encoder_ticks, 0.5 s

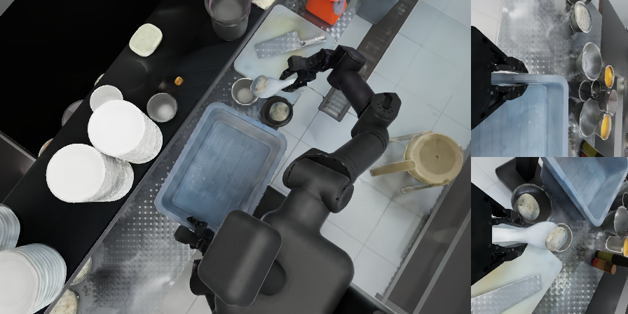R joints 31 -55 -24 -63 -12 -11 62, 245 -618 102, 39 31 -86, 68 -73 4, 45. L joints 34 19 -27 -139 39 44 58, 244 106 117, 58 5 -81, 9 -100 0, 30. Camera 149 -95 1260, 8 -12 -99, -83 -56 0
2406,1418,1775,1337,1911,1924,2756,45,2431,2262,1740,466,2494,2553,2706,30

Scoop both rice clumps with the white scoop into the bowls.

2526,1377,1702,1114,1947,2165,2720,0,2431,2262,1740,466,2494,2553,2706,0
